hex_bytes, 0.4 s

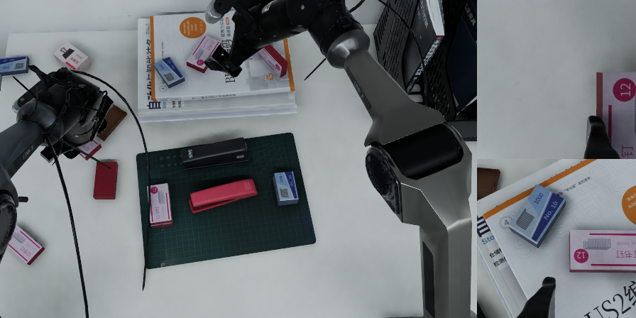R -18 703 507, -57 77 28, 46 1 89, 93. L -279 801 367, -28 95 15, 64 7 76, 36. Camera 854, 0 93 38, 100 0 0

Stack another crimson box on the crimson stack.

8008008008008008001245C581C70E744813A04B2D
